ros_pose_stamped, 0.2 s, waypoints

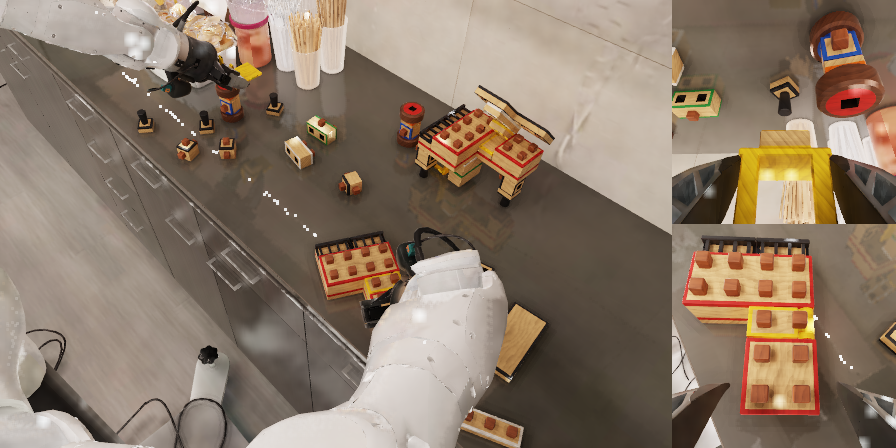R 492 -209 80, 24 44 -87, 88 -47 0, 74. L 611 369 134, 72 -1 -69, 0 100 0, 51. Camera 133 -458 807, 42 46 -78, 74 -67 0
right_pose: {position: {x: 0.4915, y: -0.2086, z: 0.0799}, orientation: {x: -0.828, y: -0.497, z: -0.224, w: 0.131}}
right_gripper: {position: 0.0743}
left_pose: {position: {x: 0.6112, y: 0.3691, z: 0.1342}, orientation: {x: 0.002, y: 0.919, z: -0.002, w: 0.394}}
left_gripper: {position: 0.0506}

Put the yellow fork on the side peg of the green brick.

right_pose: {position: {x: 0.4916, y: -0.2085, z: 0.0799}, orientation: {x: -0.828, y: -0.497, z: -0.224, w: 0.132}}
right_gripper: {position: 0.0748}
left_pose: {position: {x: 0.6308, y: 0.3467, z: 0.1340}, orientation: {x: -0.005, y: 0.917, z: 0.003, w: 0.398}}
left_gripper: {position: 0.0097}
